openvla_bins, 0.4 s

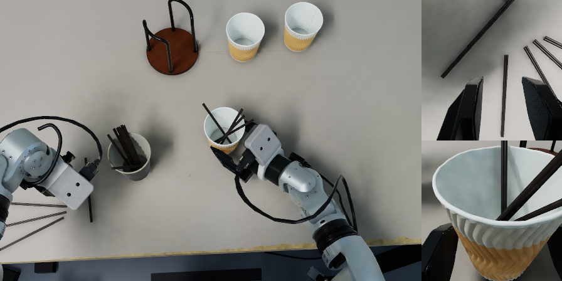R 29 -7 953, -75 -49 44, 63 -74 25, 62. L -258 75 916, 6 36 93, -60 76 -25, 32. Camera 939, 0 -32 -95

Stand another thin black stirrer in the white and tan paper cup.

128 128 128 128 128 128 185 127 131 131 126 125 130 102
